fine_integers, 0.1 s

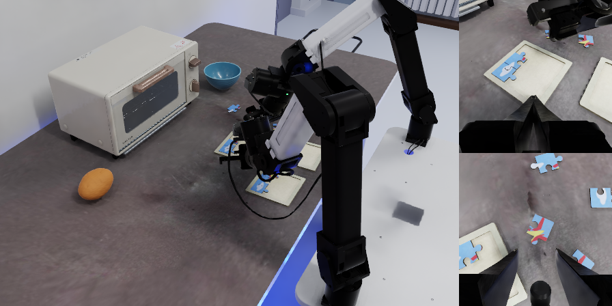R 385 -109 28, 45 -17 -87, -39 -92 -2, 45. L 338 36 32, 52 -63 -57, -77 -63 -1, 0. Camera -95 876 758, 40 -69 -61, -86 -51 0
38459,-10860,2842,29058,-6071,7592,4478,33817,3552,3168,22445,-10684,11721,0

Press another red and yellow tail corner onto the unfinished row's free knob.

40267,-11084,3607,27397,-10432,6502,4602,33587,3206,3341,22136,-10783,11655,32
